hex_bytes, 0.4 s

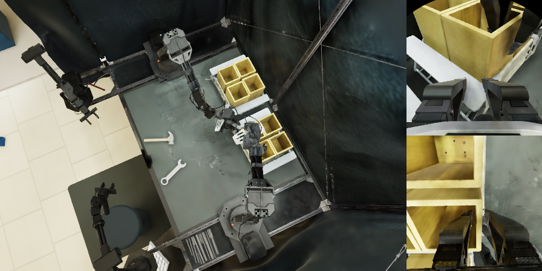R 208 1301 319, 0 100 2, -90 1 -44, 18. L 179 1329 380, 83 44 -35, -39 0 -92, 20. Camera 1426, 0 97 24, 100 0 0

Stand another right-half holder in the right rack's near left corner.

7FA7FF7088048057FF8448DD8057747FB7FF805A2A
